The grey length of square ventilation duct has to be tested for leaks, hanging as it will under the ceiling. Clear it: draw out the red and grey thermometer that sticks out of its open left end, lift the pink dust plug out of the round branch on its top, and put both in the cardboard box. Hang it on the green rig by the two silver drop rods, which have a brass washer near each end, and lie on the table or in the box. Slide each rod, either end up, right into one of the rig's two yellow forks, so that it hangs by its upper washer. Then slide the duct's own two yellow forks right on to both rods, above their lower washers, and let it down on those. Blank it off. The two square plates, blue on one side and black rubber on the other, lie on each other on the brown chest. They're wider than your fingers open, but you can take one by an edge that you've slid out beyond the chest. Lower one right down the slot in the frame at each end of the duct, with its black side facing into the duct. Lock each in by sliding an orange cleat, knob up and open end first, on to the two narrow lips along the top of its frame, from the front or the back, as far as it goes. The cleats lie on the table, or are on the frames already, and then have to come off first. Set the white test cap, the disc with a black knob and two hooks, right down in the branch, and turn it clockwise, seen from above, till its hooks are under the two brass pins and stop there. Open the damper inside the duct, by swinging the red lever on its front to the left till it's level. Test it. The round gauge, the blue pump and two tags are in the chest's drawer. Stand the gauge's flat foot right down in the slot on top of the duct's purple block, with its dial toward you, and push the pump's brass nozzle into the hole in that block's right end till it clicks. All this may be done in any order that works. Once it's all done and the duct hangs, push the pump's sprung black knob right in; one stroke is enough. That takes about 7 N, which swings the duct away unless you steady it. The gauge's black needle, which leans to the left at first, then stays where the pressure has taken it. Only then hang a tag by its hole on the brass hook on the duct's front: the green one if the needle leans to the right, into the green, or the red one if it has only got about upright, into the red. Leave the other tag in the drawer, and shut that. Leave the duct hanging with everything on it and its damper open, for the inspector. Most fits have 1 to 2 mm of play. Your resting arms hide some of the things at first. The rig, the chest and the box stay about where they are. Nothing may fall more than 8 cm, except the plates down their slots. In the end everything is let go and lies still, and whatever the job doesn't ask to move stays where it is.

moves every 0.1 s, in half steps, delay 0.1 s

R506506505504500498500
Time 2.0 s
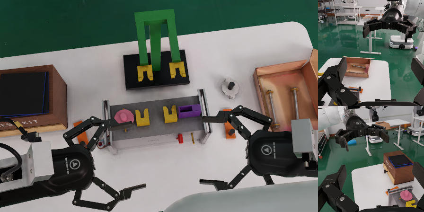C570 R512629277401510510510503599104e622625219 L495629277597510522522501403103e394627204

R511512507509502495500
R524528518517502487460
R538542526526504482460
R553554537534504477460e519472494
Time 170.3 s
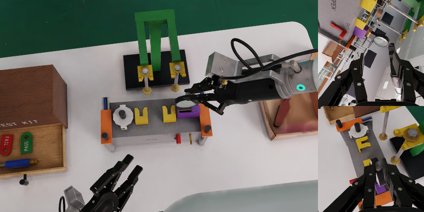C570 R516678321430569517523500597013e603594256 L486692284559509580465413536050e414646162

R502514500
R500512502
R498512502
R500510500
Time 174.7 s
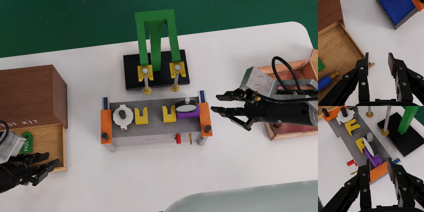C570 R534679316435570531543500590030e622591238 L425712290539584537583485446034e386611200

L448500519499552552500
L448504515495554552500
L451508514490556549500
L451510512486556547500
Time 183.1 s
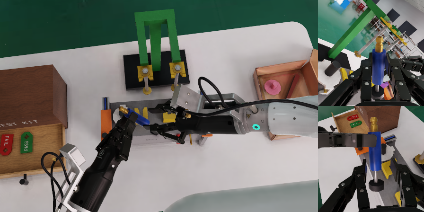C570 R491686308419556518526507596042e605608251 L483682312544500590564430469022e429657171

R476516500
R482516498
R492510497
R496504498
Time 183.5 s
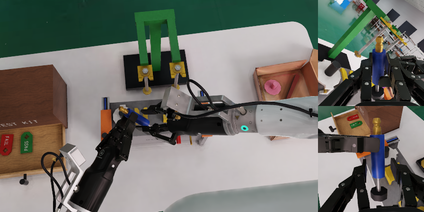C570 R486689309419556518526507596042e602610252 L483682312544500590564430469022e429657171

R500502500500498500460
R500502498500498500460
R498500498500500500470
R500500500500500500478
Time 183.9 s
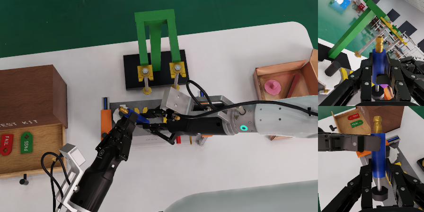C570 R486690308419556517525507596023e602610252 L483682312544500590564430469022e429657171

R500500500500500500478
R500500500500500500478
hold
hold
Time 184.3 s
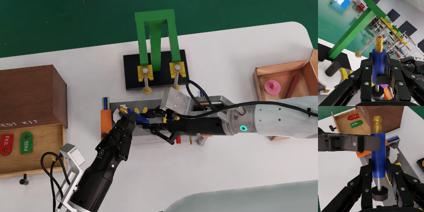C570 R486690308419556517525507596023e602610252 L483682312544500590564430469022e429657171

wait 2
L500500500500500500520
L500500500500500500520
L500500500500500500517
L498502500500500500505
L498502500
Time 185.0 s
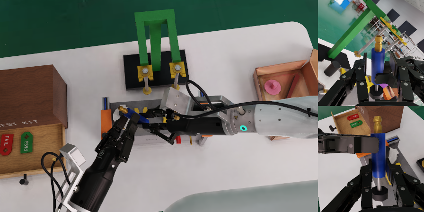C570 R486690309419556518526507596023e602610252 L483682312544500590564430468040e429657171

L498502502
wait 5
L495500490
L490500477
R510498497500498496490 L480500456
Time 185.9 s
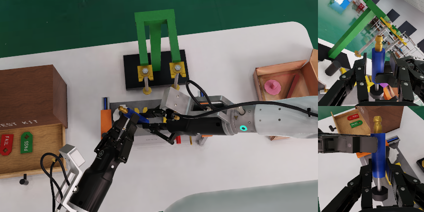C570 R486690309419556518526507596023e602610252 L483682311544500590564430468040e428657170

R520498496503498494490 L471502443
R547490496507494487490 L465516461494510501495
R571490496508492479490 L463526485490518503495
R596482501510488473490 L450530524481526514500
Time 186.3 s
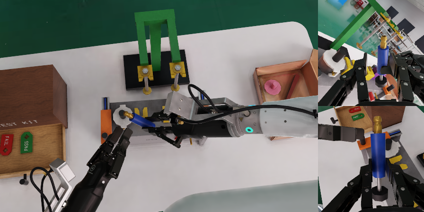C570 R492690306423562515522504597023e604605252 L478685303548503587562428468038e421652167

R612478504513484469490 L448532545472532522500
R619484515515484465490 L438524561469528531500
R619490521517486463490 L438516565469524535500
R616504527517486465490 L448500564473520536500
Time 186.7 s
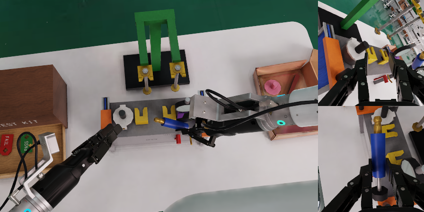C570 R515690305437577513511492599023e608592252 L472695308564530571563427474036e399636188

R614516532515486465490 L448490570475514536500
R609532540513490465490 L458480568476510538500
R599540541515492465490e489492509 L466476567478510540500
R580546547513496467490e476500516 L476472566478506544500
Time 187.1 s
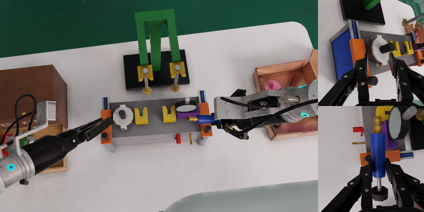C570 R541696312461590518498480598023e607585253 L462702316557565551579440488036e393610215

R564548550511498469490 L488472563478504546500
R534544547506498474490 L499476552479502550500e580370634
R508538543504498480490 L506478547485500553500
R488528525503500490490 L517488532494498548500
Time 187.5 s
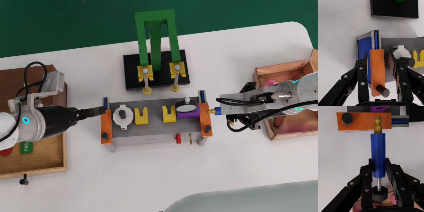C570 R551704321477595522494476597023e601585257 L457702322533586539593463502036e402590236

R477520506 L520502520498496542500
R486510501 L521512512500502526500
R494504499 L521514510501506512500
L504514502
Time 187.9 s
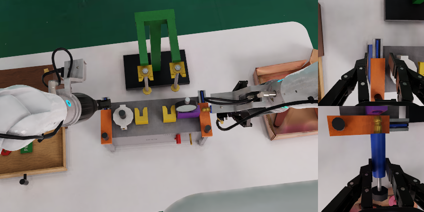C570 R548708322479595523494475597023e596586260 L460704327511592538599486506036e420578251

L500510496
hold
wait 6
L502510504
R500500500502500502490 L503518508
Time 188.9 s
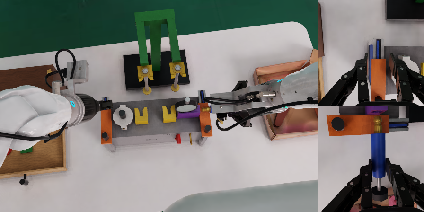C570 R548708323479595523493475597023e596587260 L460705327510592537599487506036e422579252

R498500500504500504490 L507528509
R502502498 L509534511
L509532509
L508526505
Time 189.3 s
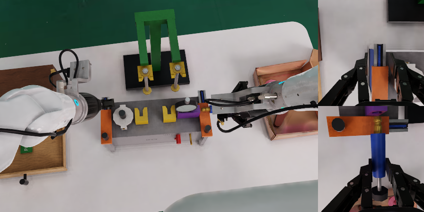C570 R548708323478594524494474596023e598587259 L460711329510592538599487506036e424584253

L506514503
L504504500e496512498
L504500500500502500464e494508497
L496502496500500500464
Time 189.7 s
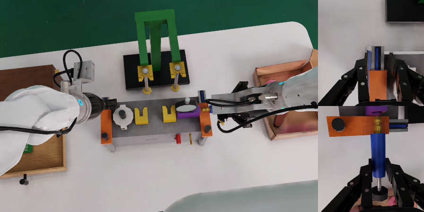C570 R548708323478594525494474596023e598587259 L461712330510592538599487505030e425586254

L496502496500500500476
L498502496498500500478
L498502496498500500478
L498502496500500500478
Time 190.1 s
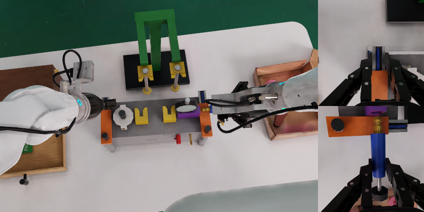C570 R548708322478594525494473596023e598587259 L461712330511592538599486505022e424587253

hold
hold
hold
hold
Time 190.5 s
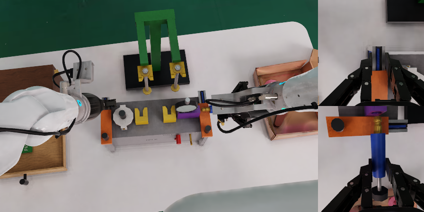C570 R548708322478594525494473596023e598587259 L461712330511592538599486505022e424587253

R494500497
R490498497
R486498497
R484498501
R486498501
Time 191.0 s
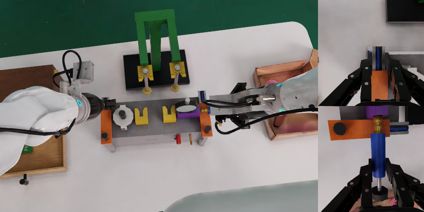C570 R546708322478594525495474596023e598587259 L461712330511592538599486505022e424587253

R488498501
R484498501
R482498500502498502490
R482498500
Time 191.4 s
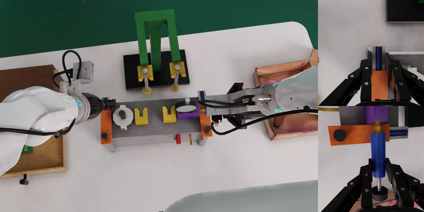C570 R544708322478594525494473596023e597587259 L461712330511592538599486505022e424587253

R482498498
R482498498
R480498500502498500490
R476498500
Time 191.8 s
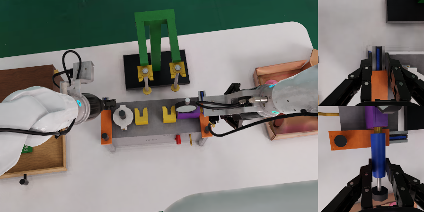C570 R543708322478594526495473596024e596586260 L461712330511592538599486505022e424587253

R478498500
R500500500500500500490
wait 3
R490498499
R484498499
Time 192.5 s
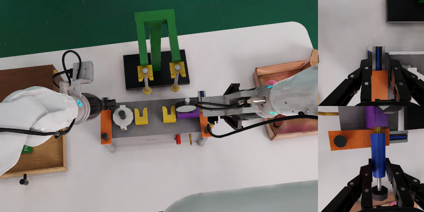C570 R543708322478594526495473596023e596586260 L461712330511592538599486505022e424586253

R480498498
R476496498
R476496498
R478496498
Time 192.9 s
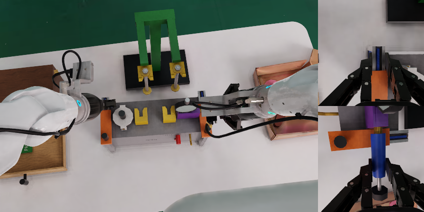C570 R543708322480594526495473596023e595586260 L461712330511592538599486505022e424586253

R478496498
R478496498
R478496498
R478496498
R478496498
R478496498
R474496498
R468494495
R462494495
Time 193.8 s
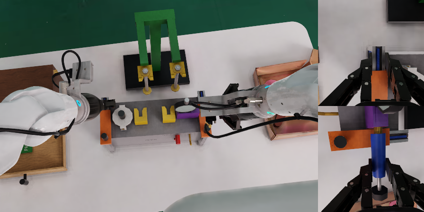C570 R542708322480595526495473596023e594585261 L460712330510592538599487505022e424586253

R458492494 L504500500
R462492497 L506500501
R464494497 L508500501
R468494497 L512500501
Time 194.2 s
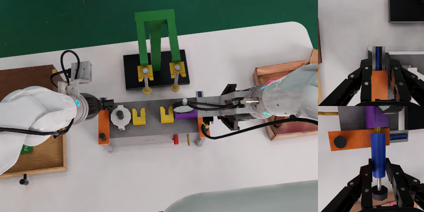C570 R541708321481595526495473596023e593585261 L459712330510592538599488505022e424586253

R468492497 L512500501
R468494497 L512500501
R468494497 L512500501
R468494497 L512500501
R468494497 L512500501
R462492497 L512500501
R456492496 L512500501
R452492496502496504490 L512500499
R448490495501496506490 L514500499
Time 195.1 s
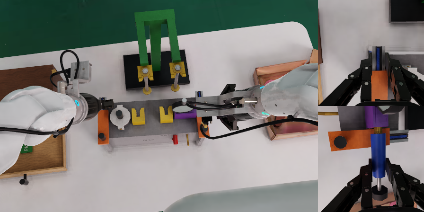C570 R541708321482595526496473596023e592585262 L459712330509592538599488505022e424586253

R450490496499496506490 L516500499
R454492496499496506490 L518500500
R454492496499496508490 L518500500
R454492496501496508490 L518500500
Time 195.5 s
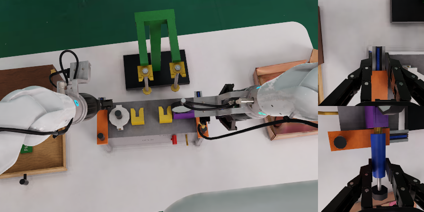C570 R540708321483595526495473596023e591584262 L458712330509592538599488505022e424586253

R456492496501496508490 L518500500
R456492496501496508490 L518500500
R456492496499496508490 L520500500
R456492496499496508490 L520500500
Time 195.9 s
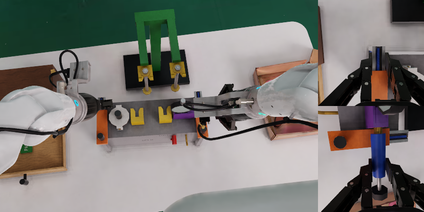C570 R540708321482595526494473596023e591584262 L458712330509592538599489505022e424586253

R456492496499498508490 L520500500
R456492496499498508490 L520500500
R456492496499498508490 L520500500
R456492496501498508490 L520500500
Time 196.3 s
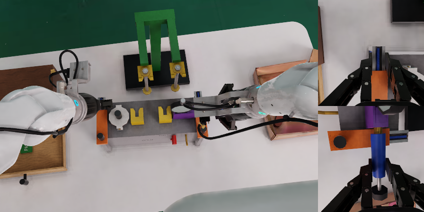C570 R540708322482595526494473596023e591585262 L458712330509592538599489505022e424586253

R458490496501498508490 L520500500
R458490496501496508490 L520500500
R458492496499496508490 L520500498
R458492496499496508490 L520500498
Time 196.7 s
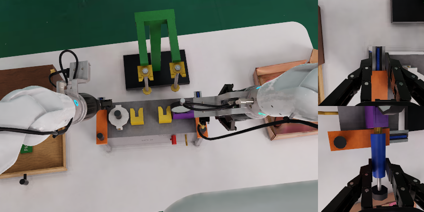C570 R540708321482595526495473596023e591585262 L458712330509592538599489505022e424586253

R458492496499498508490 L522500500
R458492496501498506490 L522500500
R458490496501498506490 L522500498
R458490496501496508490 L522500498
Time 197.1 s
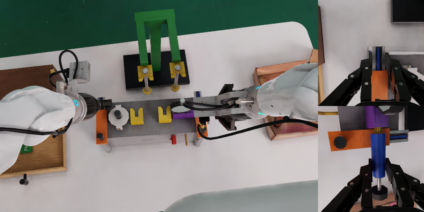C570 R540708321482595526495473596023e591585262 L458712330509592538599489505022e424586253

R458492496499496508490 L522500500
R458492496499496508490 L522500500
R458492496499498508490 L522500498
R458492496499498508490 L522500498
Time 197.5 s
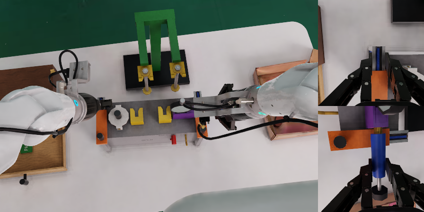C570 R540708321482595526495473596023e591584262 L458712330509592538599489505022e424586253

R458492496499498506490 L522500500
R458492496501498506490 L522500500
R458492496501496508490 L522500498
R458492496501496508490 L522500498
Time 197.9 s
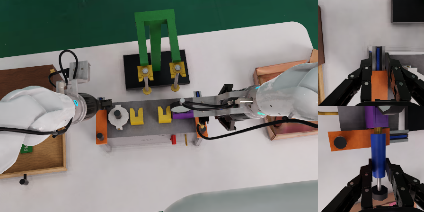C570 R539708321482595526495473596023e591584262 L458712330508592538599489505022e424586253

R460492494499498508490 L522500498
R460492496499496508490 L522500498
R460492496499496508490 L522500498
R458492494499498508490 L522500498
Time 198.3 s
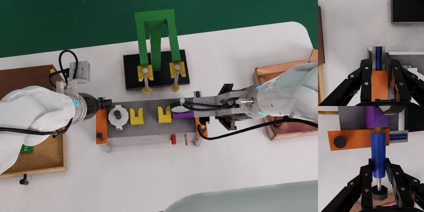C570 R539708322482595526494473596023e591585262 L458712330508592538599489505022e424586253

R458492494499498508490 L522500498
R460492494499498508490 L522500498
R468492495499498506490 L522500498
R476492496 L522500498
R484494499500498504490 L522500498
R494494499 L522500498
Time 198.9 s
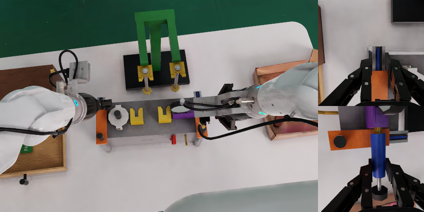C570 R539708321482595526494473596023e591585262 L458712330508592538599489505022e424586253

R500496500500500502490 L522500498
R508498501 L522500500
R506498501 L522500500
R504498502 L520500500
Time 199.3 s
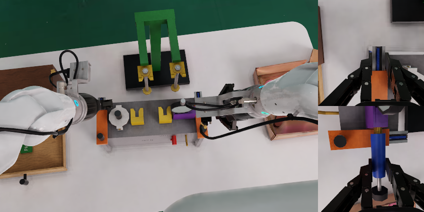C570 R540708321480595526494473596023e592585262 L458712330509592538599488505023e424586253

L518500500
L518500500
L518500500
L518500500
L518500500
L518500500
R494498499 L518500500
R490498499 L518500500
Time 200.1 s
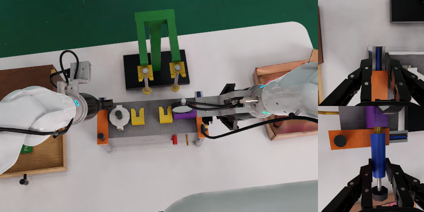C570 R540708321480595525494473596023e592585261 L458712330509592538599488505022e424586253

R486498501 L518500500
R482498500 L518500500
R480498500 L520500500
R480498500 L520500500
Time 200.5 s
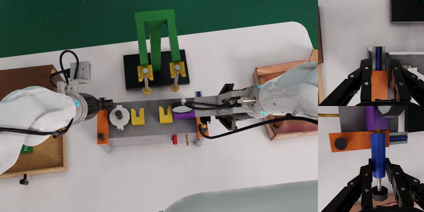C570 R539708321481595525495473596023e592585262 L458712330509592538599488505022e424586253

R482498498 L520500500
R484498499 L520500500
R486498499 L520500500
R486498499 L520500500
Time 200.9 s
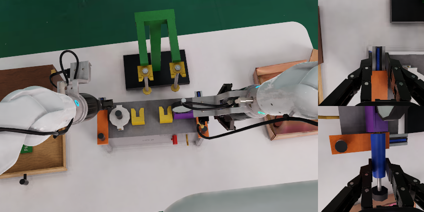C570 R538708321481595526494473596023e591584262 L458712330509592538599488505022e424586253

R486498499 L520500500
R488498499 L520500500
R490498499 L520500500
R492498499 L520500500
R492500499 L520500500
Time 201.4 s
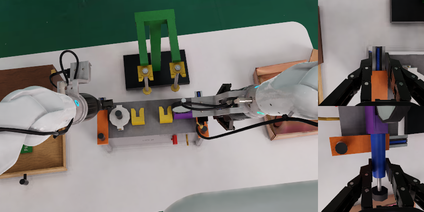C570 R538708321481595526494473596023e590584262 L458712330509592538599488506022e424586253

R492498499500500500518 L518500500
R492498499500500500518 L516500499
R492498499500498500515 L516500499
R506502499 L514500501
R510490495 L510500501
